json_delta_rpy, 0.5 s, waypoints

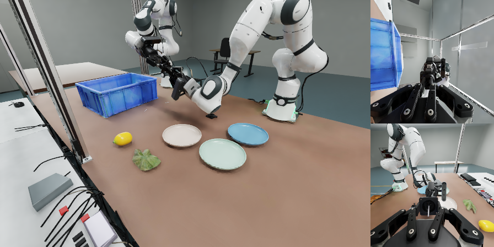R 454 -20 312, -2 91 -42, 100 2 0, 54. L 458 4 300, 2 -91 42, 0 42 91, 18. Camera 1082 696 479, -64 -59 -49, -67 74 0

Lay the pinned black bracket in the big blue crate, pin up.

{"right": {"position": {"x": -1.2, "y": -2.1, "z": 1.2}, "grip": 0.15}, "left": {"position": {"x": -2.3, "y": -1.1, "z": 1.2}, "rotation": {"roll": 0.4, "pitch": -0.4, "yaw": -0.2}, "grip": 0.45}}
